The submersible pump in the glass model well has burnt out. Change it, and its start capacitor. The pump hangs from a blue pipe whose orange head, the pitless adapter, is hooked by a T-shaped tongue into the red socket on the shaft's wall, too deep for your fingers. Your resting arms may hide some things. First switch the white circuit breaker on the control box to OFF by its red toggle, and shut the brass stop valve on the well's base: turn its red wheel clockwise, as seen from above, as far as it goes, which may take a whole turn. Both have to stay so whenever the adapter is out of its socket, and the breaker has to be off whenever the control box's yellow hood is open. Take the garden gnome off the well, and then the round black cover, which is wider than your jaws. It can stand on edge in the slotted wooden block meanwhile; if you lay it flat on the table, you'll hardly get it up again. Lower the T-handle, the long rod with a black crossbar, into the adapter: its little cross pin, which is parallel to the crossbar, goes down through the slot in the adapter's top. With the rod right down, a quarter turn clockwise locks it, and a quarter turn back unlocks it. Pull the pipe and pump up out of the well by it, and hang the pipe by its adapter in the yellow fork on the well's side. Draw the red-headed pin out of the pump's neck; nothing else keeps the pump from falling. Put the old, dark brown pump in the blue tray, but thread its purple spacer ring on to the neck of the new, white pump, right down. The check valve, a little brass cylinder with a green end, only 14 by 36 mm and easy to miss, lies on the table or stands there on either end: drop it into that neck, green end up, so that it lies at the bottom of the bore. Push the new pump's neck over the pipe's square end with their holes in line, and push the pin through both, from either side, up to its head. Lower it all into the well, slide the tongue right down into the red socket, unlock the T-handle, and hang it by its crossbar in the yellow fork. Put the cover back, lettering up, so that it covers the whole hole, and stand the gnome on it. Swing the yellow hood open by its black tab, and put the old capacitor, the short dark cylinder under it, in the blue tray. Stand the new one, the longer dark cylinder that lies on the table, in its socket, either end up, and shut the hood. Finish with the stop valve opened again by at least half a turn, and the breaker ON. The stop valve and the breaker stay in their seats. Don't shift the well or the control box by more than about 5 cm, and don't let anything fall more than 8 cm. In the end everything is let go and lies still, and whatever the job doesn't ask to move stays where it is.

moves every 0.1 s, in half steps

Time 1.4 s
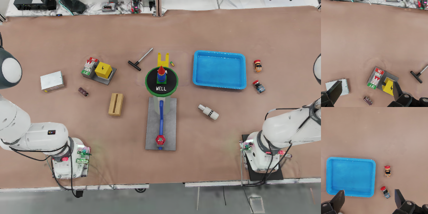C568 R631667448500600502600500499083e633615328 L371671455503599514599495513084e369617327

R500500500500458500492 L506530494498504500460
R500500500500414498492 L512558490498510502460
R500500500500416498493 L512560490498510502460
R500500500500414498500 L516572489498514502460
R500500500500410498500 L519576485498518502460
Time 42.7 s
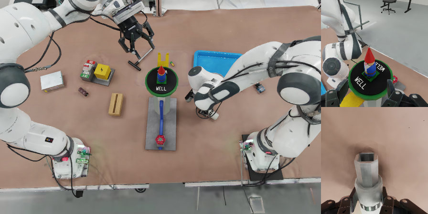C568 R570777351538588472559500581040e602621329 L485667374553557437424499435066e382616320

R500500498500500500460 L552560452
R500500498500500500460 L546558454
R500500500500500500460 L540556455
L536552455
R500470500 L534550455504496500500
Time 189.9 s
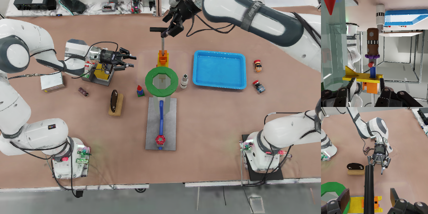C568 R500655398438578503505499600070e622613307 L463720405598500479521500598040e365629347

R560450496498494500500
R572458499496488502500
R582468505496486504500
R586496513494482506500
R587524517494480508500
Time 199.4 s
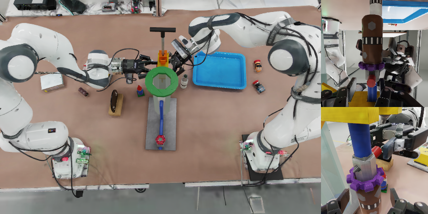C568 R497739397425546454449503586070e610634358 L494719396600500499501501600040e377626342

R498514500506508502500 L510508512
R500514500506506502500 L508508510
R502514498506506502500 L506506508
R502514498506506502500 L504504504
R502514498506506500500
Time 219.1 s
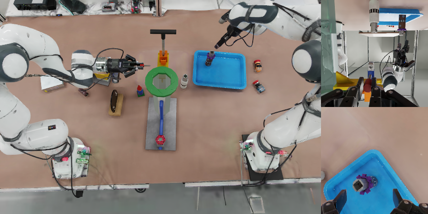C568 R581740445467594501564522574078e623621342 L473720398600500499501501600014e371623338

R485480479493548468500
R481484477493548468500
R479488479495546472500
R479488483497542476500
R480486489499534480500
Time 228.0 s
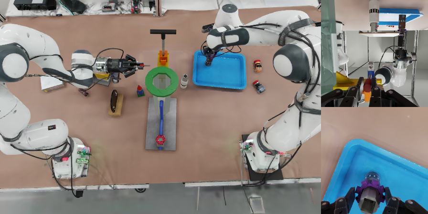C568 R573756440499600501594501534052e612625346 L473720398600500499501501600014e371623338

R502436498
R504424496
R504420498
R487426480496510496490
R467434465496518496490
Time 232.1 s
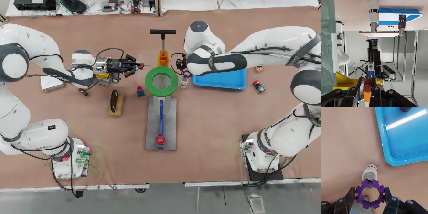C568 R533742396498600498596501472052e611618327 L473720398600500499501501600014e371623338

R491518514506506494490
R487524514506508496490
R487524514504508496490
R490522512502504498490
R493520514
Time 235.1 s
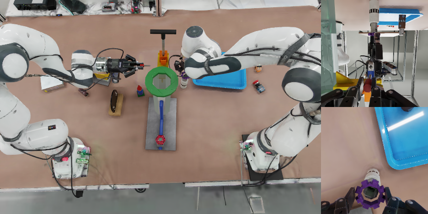C568 R532748398500600501595500469052e607620330 L473720398600500499501501600014e371623338

R500514498
R500522500
R500528500
R500532500
R500532498
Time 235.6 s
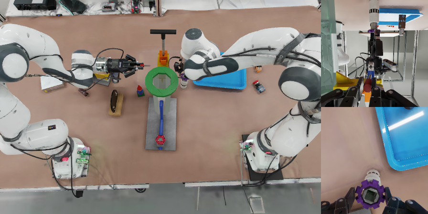C568 R531752398500600500595500469052e605621331 L473720398600500499501501600014e371623338

R502528498
R502520498
R502516498
R502516498
R502516498
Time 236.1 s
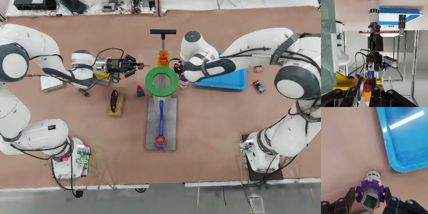C568 R531756398501600500595499469052e603622333 L473720398600500499501501600014e371623338

R502518496
R502514496
R504510496
R504504498
R504502498
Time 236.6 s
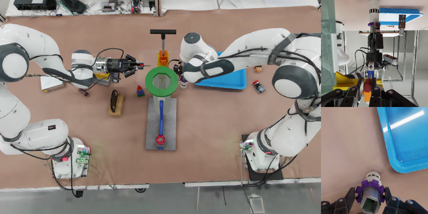C568 R531758398501600500595499469052e602623334 L473720398600500499501501600014e371623338

R504500498
R504500496
R502500496
R502500496
R504500496
R504500496
R504500496
R504500496
R504500496
R504500496502500500518
R504500496502500500518
R504500496500500500518
R504500494500500500513
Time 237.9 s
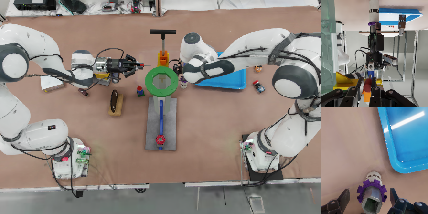C568 R531758399501600501595500469069e602623334 L473720398600500499501501600014e371623338

R506500494
R506500494
R506500494
R506500494
R506500494
R506500496
R504498496
R502498498
R504468498504494504500
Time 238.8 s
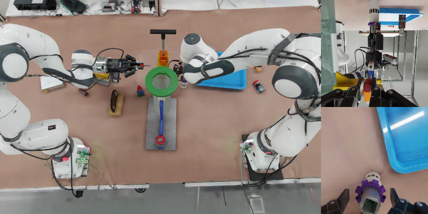C568 R531759398501600501595500469070e603623333 L473720398600500499501501600014e371623338

R506438500506488506500
R510428500512474512500
R518426497515462517500
R526440495519456521500
R532458493519454521500
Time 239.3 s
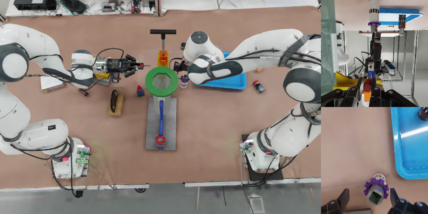C568 R530750400491599510599510486070e608619329 L473720398600500499501501600014e371623338

R534472493519452521500
R530478493519452521500
R526482493519452523500
R522484493519454523500
R522486493519454521500
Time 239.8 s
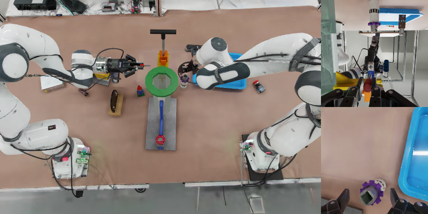C568 R534749401473595517595524518070e613616325 L473720398600500499501501600014e371623338

R520486495519458519500
R516484495515466515500
R512484496516468513500
R508484494512474510500
R508484496515468515500
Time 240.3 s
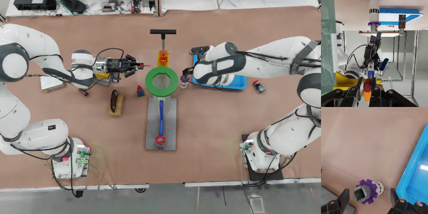C568 R537750401462590519587529539070e613616324 L473720398600500499501501600014e371623338

R506484498513468516500
R502482500513468516500
R496482504517464521500
R488482506517458525500
R486482505519452529500
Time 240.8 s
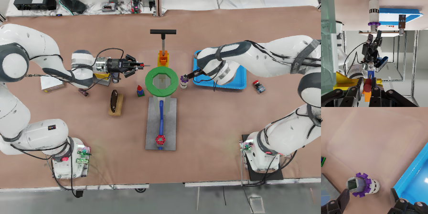C568 R541752400452586518575530559070e614616324 L473720398600500499501501600014e371623338

R486480509521452531500
R487480514523452533500
R487480516523454533500
R489482514525454531500
R494488512523454531500
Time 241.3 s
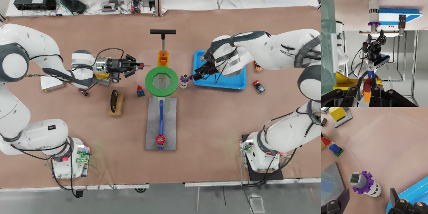C568 R542751401435575510548531582070e617616327 L473720398600500499501501600014e371623338

R496496508523454529500
R496500508523454529500
R498504510523454529500
R500504510523452529500
R497504514525452529500
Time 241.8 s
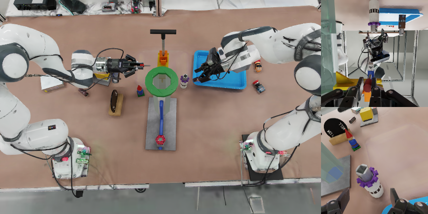C568 R544752400423564498518525595070e619618333 L473720398600500499501501600014e371623338

R495502520525452529500
R493502524525452529500
R493502526525454529500
R493504528525454529500
R495504528525454531500
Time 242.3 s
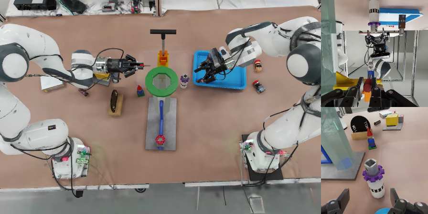C568 R546754400418555482486512598070e619622343 L473720398600500499501501600014e371623338

R495504526523452531500
R493500526517466525500
R489496526511480518500
R487492522507490514500
R485486515506494512500
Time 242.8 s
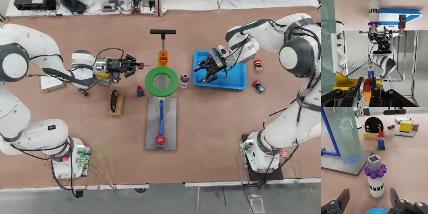C568 R547757401418550472470504595070e618627351 L473720398600500499501501600014e371623338

R487482516506494510500
R487482516506496510500
R487482516506496510500
R487484514504496510500
R487484514504496510500
R487484514504496510500
R487484514504496510500
R487484514504496510500
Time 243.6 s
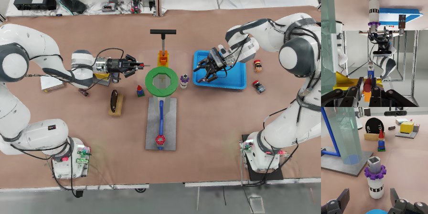C568 R546756401418549472469503595070e618627351 L473720398600500499501501600014e371623338

R491488514504498510500
R496494510502498506500
R498498506
R496500502
R494500500
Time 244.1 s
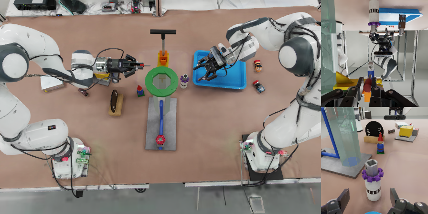C568 R546754403417547471468501595070e619627352 L473720398600500499501501600014e371623338

R496500500
R496500500
hold
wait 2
R486524497
R476548493
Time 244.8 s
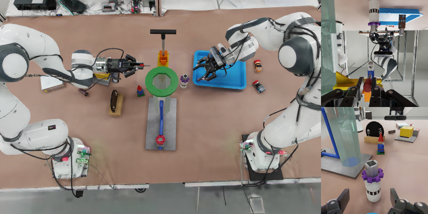C568 R545755402417547471467501594070e618628353 L473720398600500499501501600014e371623338

R460568491
R452576492
R458562500
R456548500
R456534502504506498500
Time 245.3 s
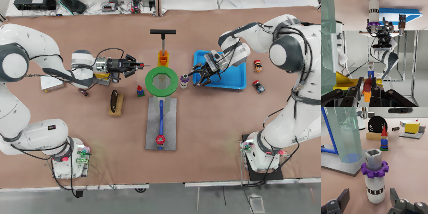C568 R539766399417545468465502594070e615634359 L473720398600500499501501600014e371623338

R456526500504506498500
R466518501504506496500
R470518501504506496500
R474518503504506496500
R474518503504506496500
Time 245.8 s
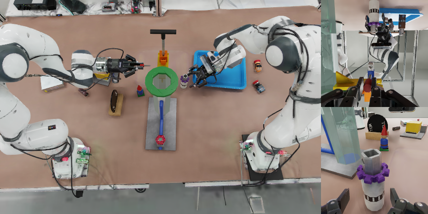C568 R534768398417545468465501594070e613636361 L473720398600500499501501600014e371623338

R474518503502506496500
R474518501502506496500
R474520501502508496500
R478518503502508496500
R482516503504506496500e494504502
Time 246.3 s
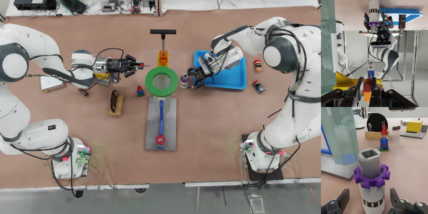C568 R531770397417545468465501594070e611637361 L473720398600500499501501600014e371623338

R488512506504506496500
R492510508504506496500
R496506508502508498500
R498506510502508498500
R498506508502508498500
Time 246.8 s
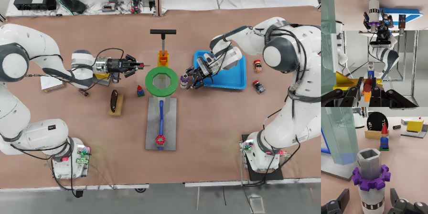C568 R530770397417546468465501593070e611638362 L473720398600500499501501600014e371623338

R498506508502508498500
R498506508502506498500
R498506506502506498500
R498506506502506498500
R498506506502506498500
R498506506502506498500
R498506506502506498500
R496506506502506498500
R498504502
hold
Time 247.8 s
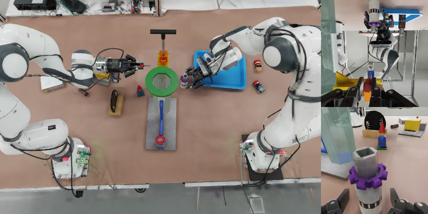C568 R529771398417547470466500594070e611638362 L473720398600500499501501600014e371623338

hold
hold
R500500498500502500460
R500500498500502500460
R502502496500500500460
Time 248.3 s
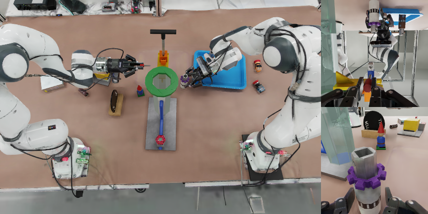C568 R529771398416546471467500595046e611638362 L473720398600500499501501600014e371623338

R502502496500500498460
R502502496500500498460
R502502494500500498460
R502502494500500498460
R502502496
R502502496
R502502494
R502502496
R498468494500498498490
R492436494500494498490
